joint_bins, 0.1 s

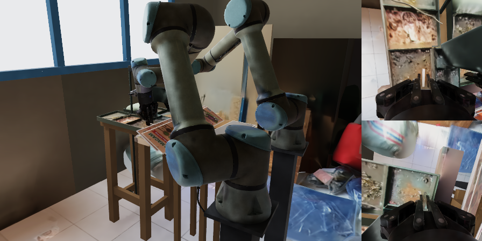R joints 76 -65 102 -125 -87 -110, 601 -272 13, -2 5 -100, -99 -13 2, 12. L joints 52 -51 82 -128 -99 151, 633 -98 13, 0 -20 -98, -15 -97 20, 20. Camera -206 924 421, 52 -81 -29, -84 -54 0

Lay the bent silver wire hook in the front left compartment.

128 128 128 128 128 128 0 128 128 128 128 128 128 57
